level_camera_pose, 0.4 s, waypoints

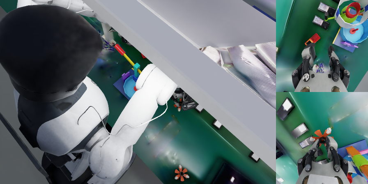R 240 1010 309, 23 90 -37, -95 14 -27, 21. L -24 937 667, 57 80 -19, -36 3 -93, 41. Camera 1131, 0 94 35, 100 0 0
R560752327523590463405514473021 L494734417557580481464503407041

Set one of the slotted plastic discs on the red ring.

R542741355535590473427508432000 L494734417557580481464504407041
